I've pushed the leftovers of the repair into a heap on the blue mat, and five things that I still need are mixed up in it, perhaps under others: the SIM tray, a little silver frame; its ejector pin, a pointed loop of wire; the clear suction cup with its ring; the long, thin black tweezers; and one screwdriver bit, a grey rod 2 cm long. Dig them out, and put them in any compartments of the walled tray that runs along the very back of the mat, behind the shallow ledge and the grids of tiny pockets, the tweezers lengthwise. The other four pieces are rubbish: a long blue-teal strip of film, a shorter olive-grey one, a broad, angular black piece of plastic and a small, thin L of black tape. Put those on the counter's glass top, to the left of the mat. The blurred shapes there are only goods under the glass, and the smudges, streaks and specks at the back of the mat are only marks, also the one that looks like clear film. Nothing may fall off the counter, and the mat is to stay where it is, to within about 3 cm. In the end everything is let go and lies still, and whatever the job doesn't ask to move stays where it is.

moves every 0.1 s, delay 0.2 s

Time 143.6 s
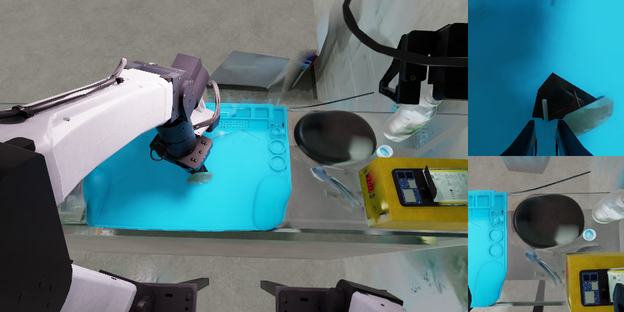C566 R560564300500589546600502496098 L476630301499600500590500456017

L501517503499498500500
L501515502
L501513502
L501512501
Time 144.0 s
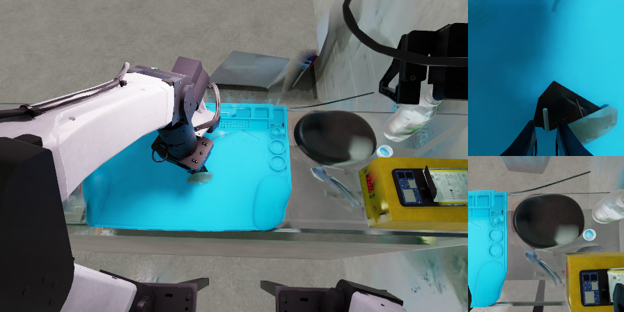C566 R560564300500589546600502496098 L477632302500600501590501456017

L500511501
L500511500
L500510500
L500509500
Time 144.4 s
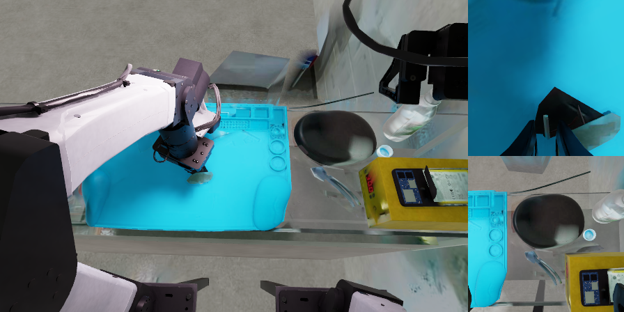C566 R560564300500589546600502496098 L477633302500600501590501456017

L500509499
L500509499
L500508499
L500505500
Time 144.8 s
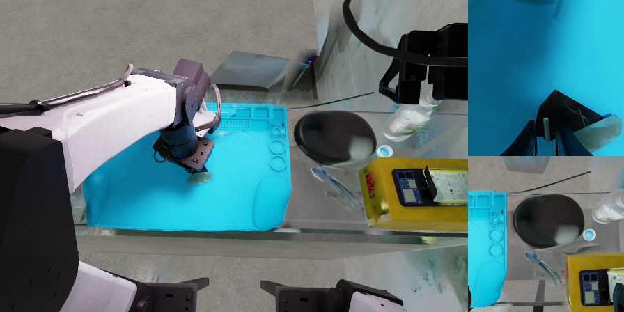C566 R560564300500589546600502496098 L477634302500600501590501456017

hold
hold
hold
L500501500500500500484
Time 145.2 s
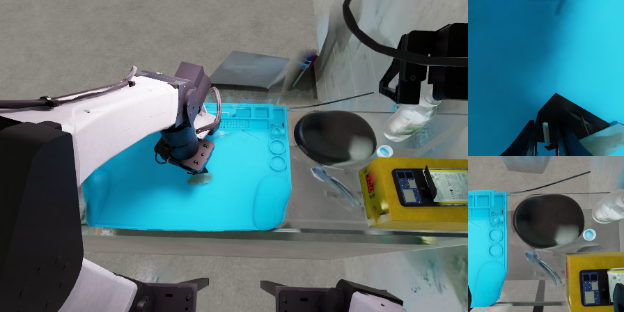C566 R560564300500589546600502496098 L477635302499600499590500457017

L500501500500500500484
hold
hold
hold
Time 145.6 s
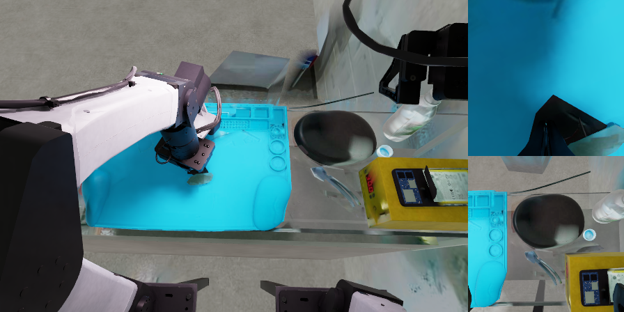C566 R560564300500589546600502496098 L477635302500600500590500457002

hold
L500496501
L500491503
L500481501
L499471500
L499472500
L500477501
L499481500
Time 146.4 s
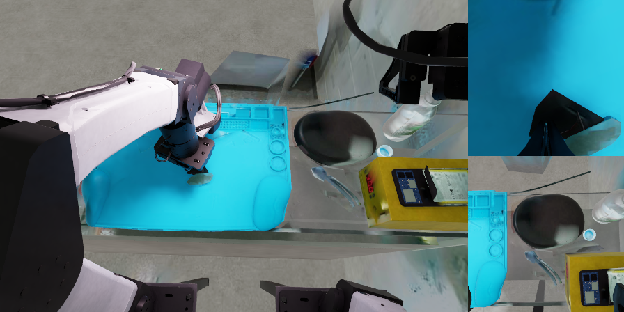C566 R560564300500589546600502496098 L477633302500600498590499457002

L500483502
L500483503503500500499
L501483504504500499499
L501485505504500499499
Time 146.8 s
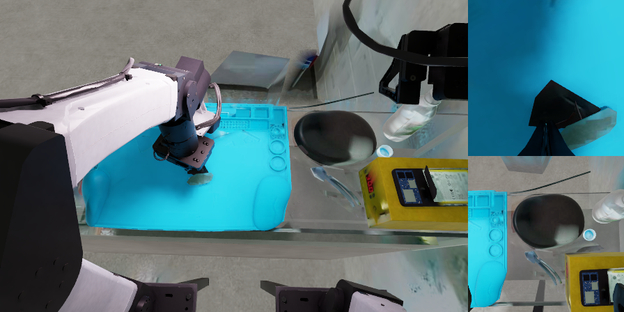C566 R560564300500589546600502496098 L477632301499600496590499457002

L501491503
L500497501
hold
hold
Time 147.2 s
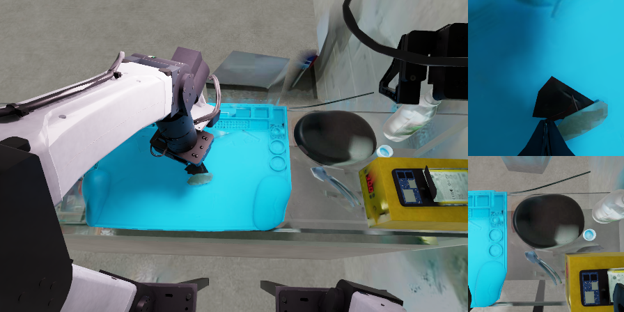C566 R560564300500589546600502496098 L477628302500600500590500457002

hold
hold
L501501509500508500499
L502500518500516500499
L502500527500523500499
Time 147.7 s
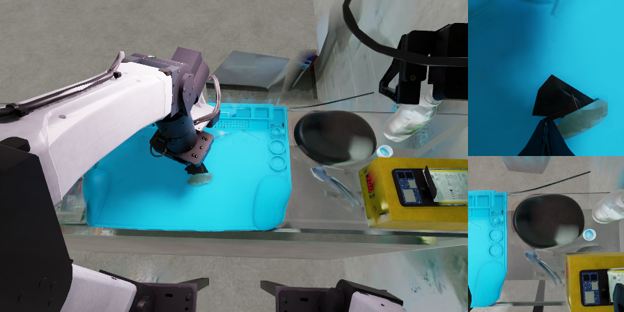C566 R560564300500589546600502496098 L477627302500600500590500457002

L502503530499527501499
L500505528497529501499
L499506527497530501499
L499505527497530501499
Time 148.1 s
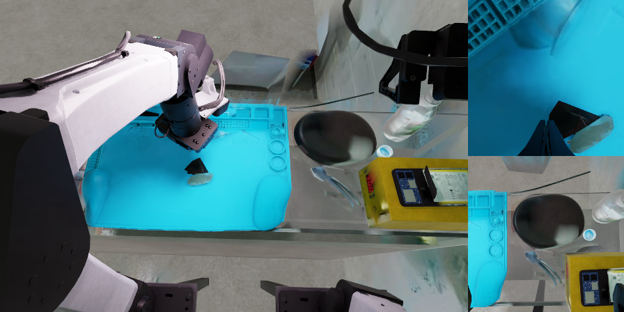C566 R560564300500589546600502496098 L479626311501600502580501441002

L499505526497530501499
L500505526497530501499
L499506525496530501499
L499508525496531501499
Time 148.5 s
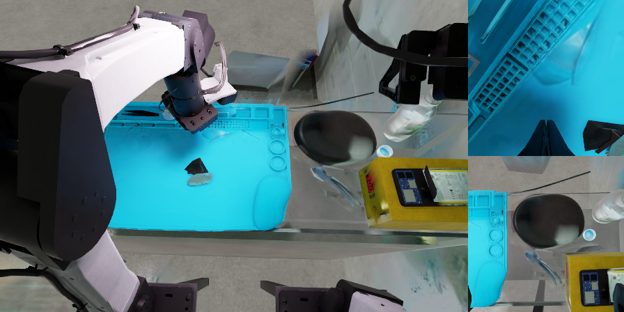C566 R560564300500589546600502496098 L480625322500600503561502421002

L499509525496531501499
L498514523496530501499
L498517519495528501499
L498518512495522501499
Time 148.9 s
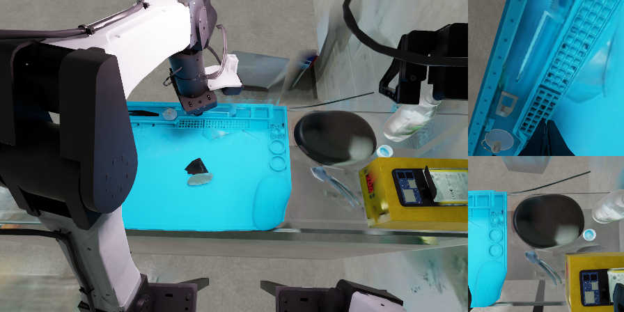C566 R560564300500589546600502496098 L481625332500600504537504407002

L497520506495521501499
L497521501496519501499
L497521501496518500499
L497521502497515500499
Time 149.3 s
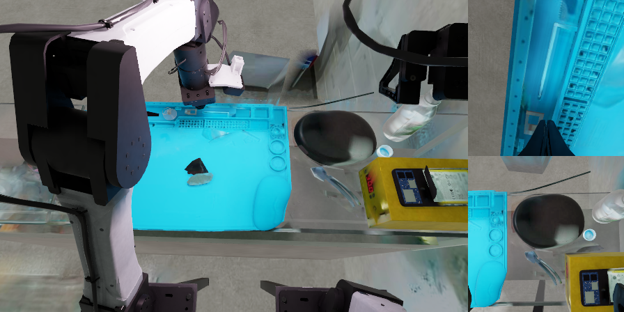C566 R560564300500589546600502496098 L481627337499600502516503401002

L498521502497510500499
L498521503498506499499
L499521502498503499499
L499520502498502499499
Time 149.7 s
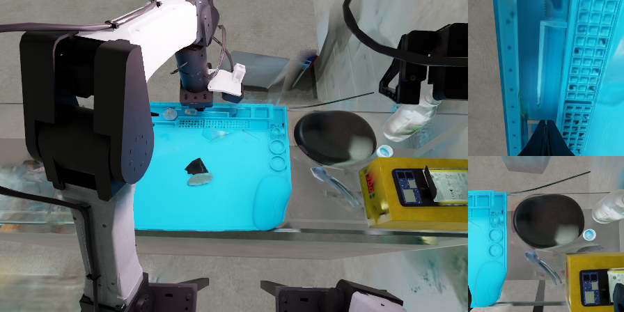C566 R560564300500589546600502496098 L481630337499600501504501400002

L499521501497502500499
L498520499497501500514
L498518498497501500508
L498515498497501499505
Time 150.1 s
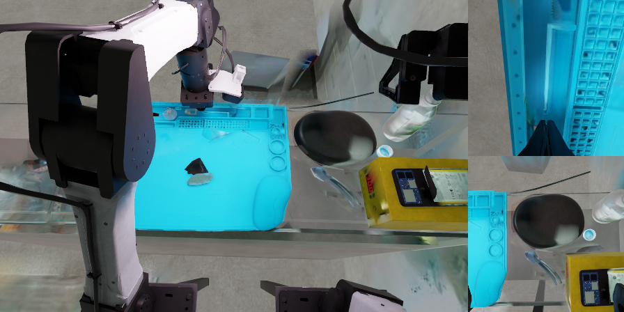C566 R560564300500589546600502496098 L481632339499600502502502400003

L498514497497501499500
L498514497496501499500
L498514497496501499500
L498514496496501499500
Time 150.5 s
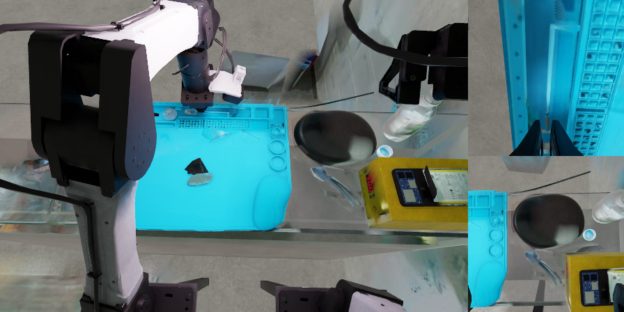C566 R560564300500589546600502496098 L481632339499600503502503400009

L500509497
L502504498
L502501499
L502501499
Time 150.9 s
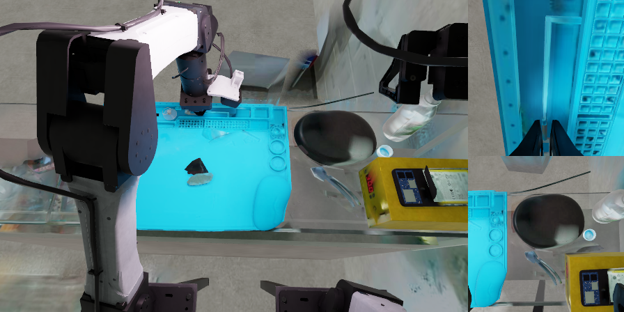C566 R560564300500589546600502496098 L480635339498600500501500400009

hold
hold
hold
hold
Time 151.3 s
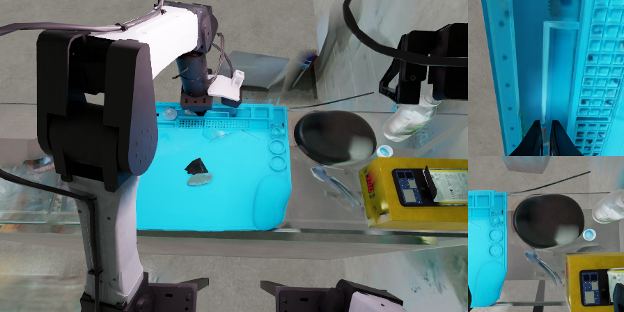C566 R560564300500589546600502496098 L480636338500600499501499400009

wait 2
L500496501
L501493502
L501488504
L502483505
L502476502501499501500
L501472496
L502475480500498501506
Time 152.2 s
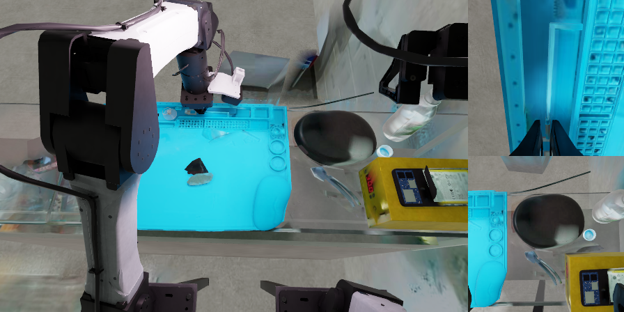C566 R560564300500589546600502496098 L481634339500600499501499400009

L503475469501497501506
L504476461503497500511
L508477463505497500508
L509481468507497499511
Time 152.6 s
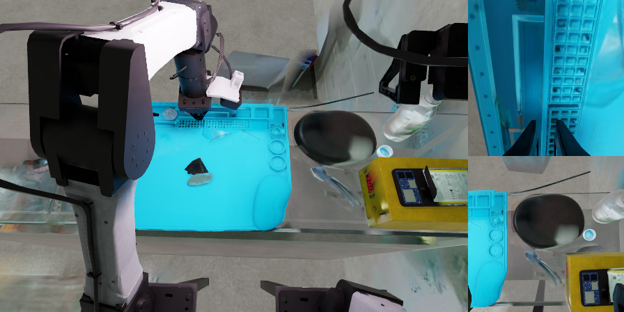C566 R560564300500589546600502496098 L480632332499600494502494400016

L509485470507496499507
L508488469507496499511
L508488469507496499508
L509487469507496499500
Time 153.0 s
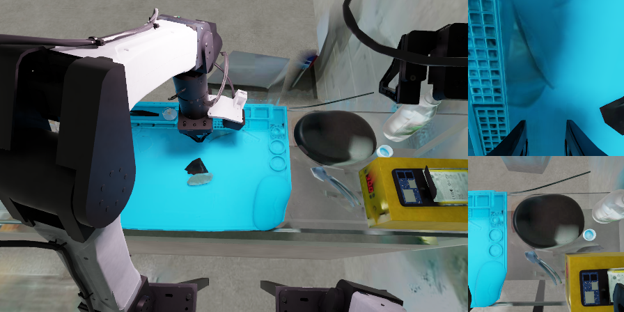C566 R560564300500589546600502496098 L481630318498600493504493400030

L508488472507496499500
L507488482507496499500
L506489486506496499500
L505490488506497499500
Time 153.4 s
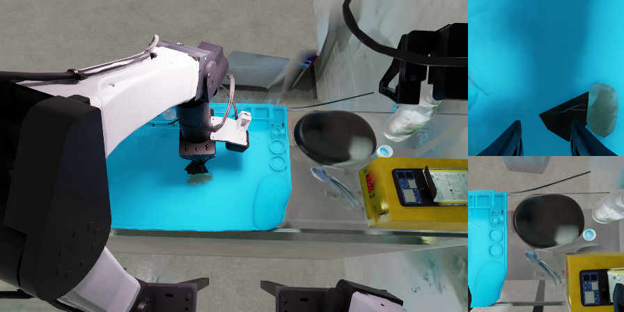C566 R560564300500589546600502496098 L483630305498600494505494400036

L504491486505497499500
L504490488505498499500
L504490492506498499500
L504491495506498499500
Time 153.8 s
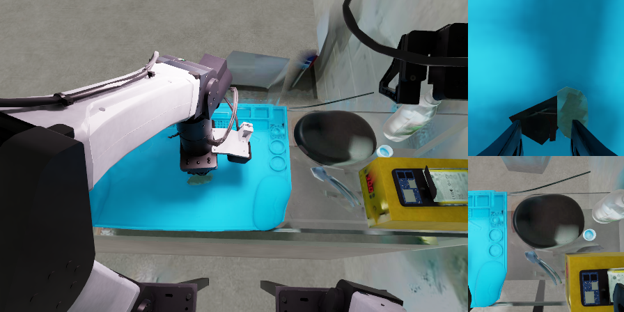C566 R560564300500589546600502496098 L484630299498600495507495400036

L504491495505498499500
L504491495505498499500
L503491494505498499500
L503491494505498499500
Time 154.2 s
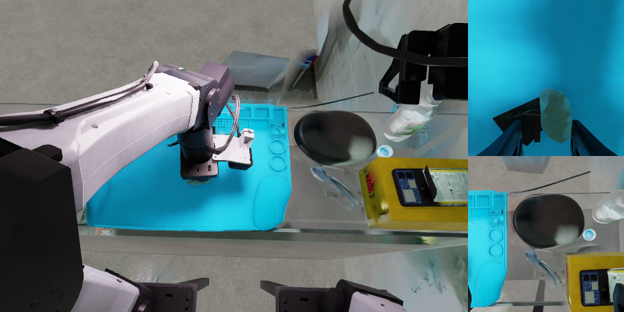C566 R560564300500589546600502496098 L484630296498600496508496400036

L503491498505498499500
L503491502505498499500
L503491503504499499500
L502491503504499499500
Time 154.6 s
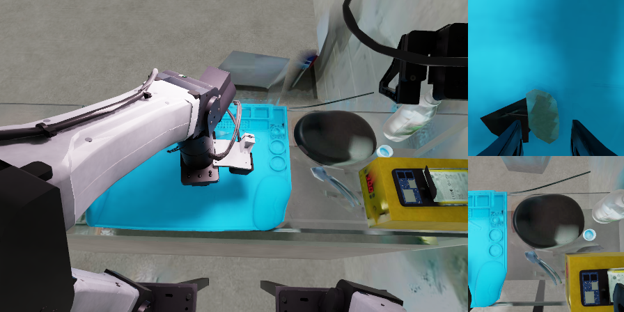C566 R560564300500589546600502496098 L484630294498600496509496400036

L502491503504499499500
L502492502504499499500
L501494502
L500498501
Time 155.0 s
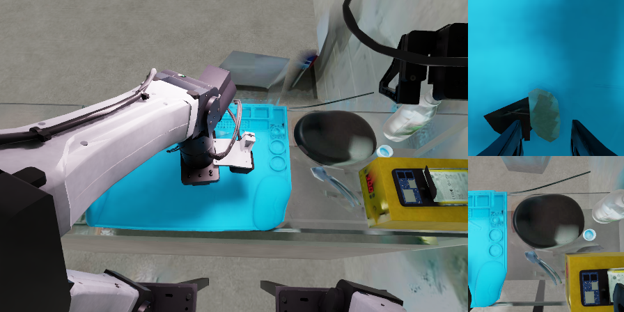C566 R560564300500589546600502496098 L485629294499600497510498401036

hold
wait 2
L499507500
L499512499
L499515499
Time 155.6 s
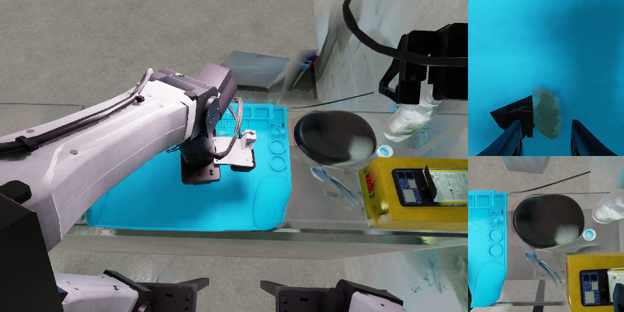C566 R560564300500589546600502496098 L485627295500600500510500401036

L500515500
L501512501
L501512502
L501513501
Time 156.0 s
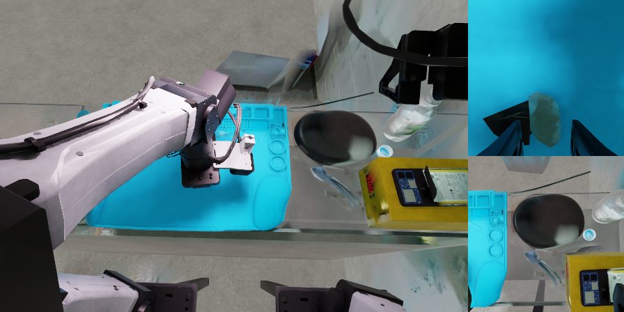C566 R560564300500589546600502496098 L485630294500600501511501401036

L500515501
L500513500
L500511500
L500510500
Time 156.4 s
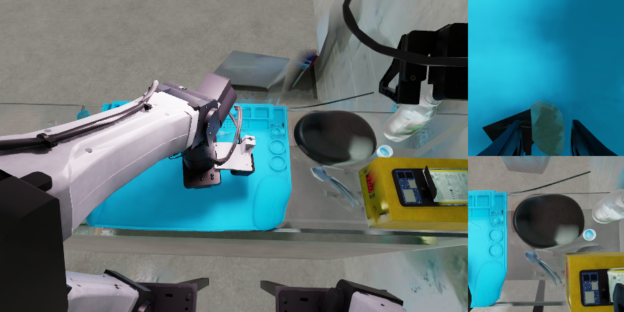C566 R560564300500589546600502496098 L485632295500600501511501401036

L500509499
L499508498
L499507498
L499506498
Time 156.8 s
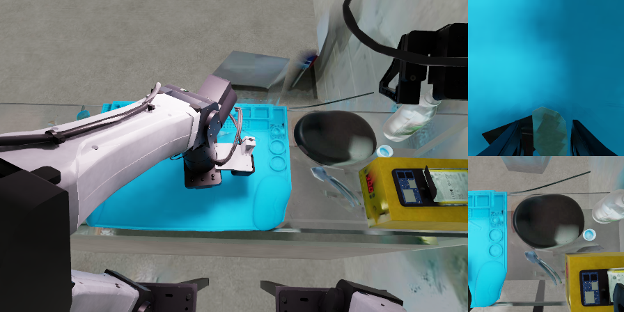C566 R560564300500589546600502496098 L486634295501600502511502401036

L499506498
L499505498
L499503499
hold
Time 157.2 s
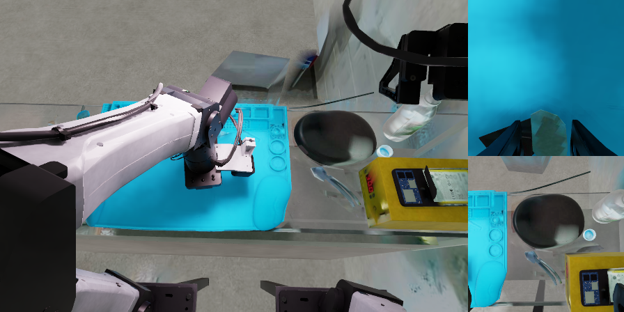C566 R560564300500589546600502496098 L486635295500600501510501401036

hold
hold
L500500500500500500482
L500500500500500500482
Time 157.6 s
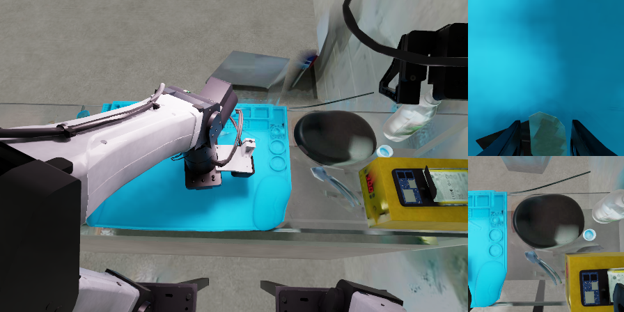C566 R560564300500589546600502496098 L486635295499600500510500401036

L500500499499500500490
L500501499499500500495
L500500499499500500495
L500500499500500500495
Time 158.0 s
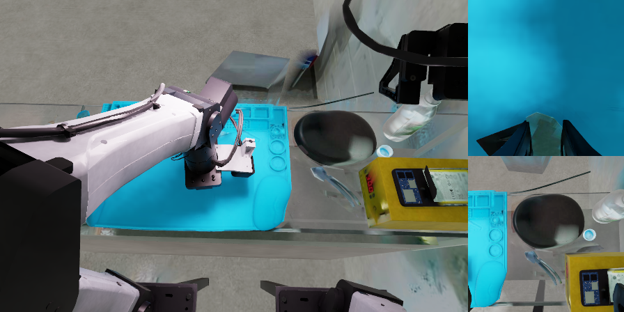C566 R560564300500589546600502496098 L486635295499600500510501401023

L501495501500500500505
L501490502
L501481501
L500472500
L501474502
L501479501
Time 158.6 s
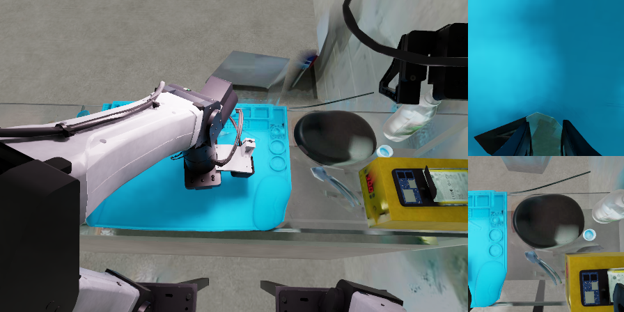C566 R560564300500589546600502496098 L485634294499600499510499401023

L501484502
L501487502
L502488504503500499500
L502487505503500498500
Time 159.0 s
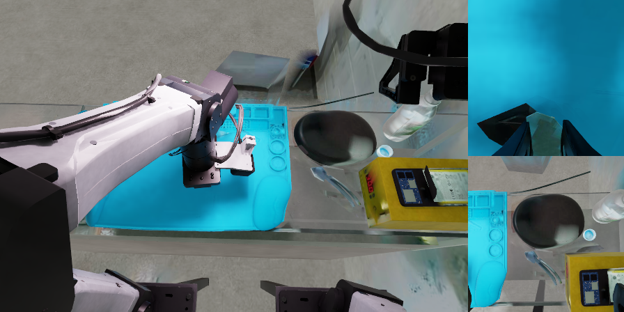C566 R560564300500589546600502496098 L485631294498600497510497401023

L502489505503500498500
L502493504
L501497501
hold
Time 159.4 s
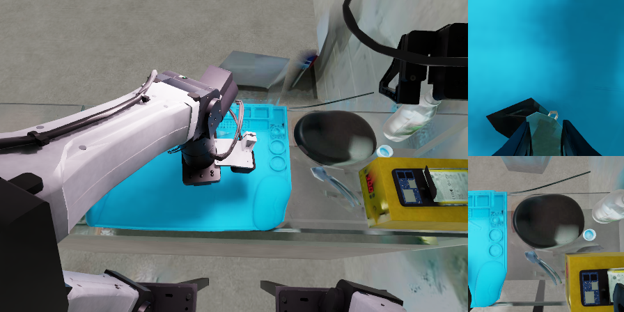C566 R560564300500589546600502496098 L485628295499600500510500401023

hold
hold
hold
L492501500500499500500
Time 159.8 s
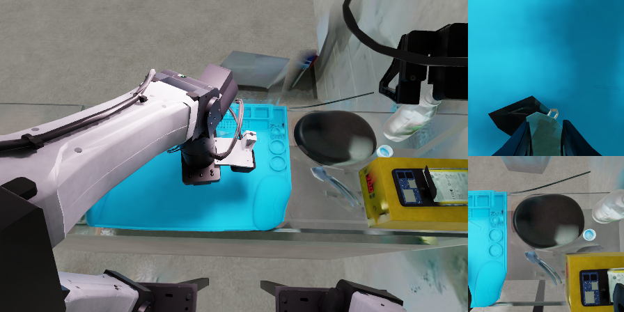C566 R560564300500589546600502496098 L485628295499600500510500401023

L483501500500497500500
L470500499500496500500
L461501497500496500500
L457503493499497500500
L457504492498498501500
L458504492498498501500
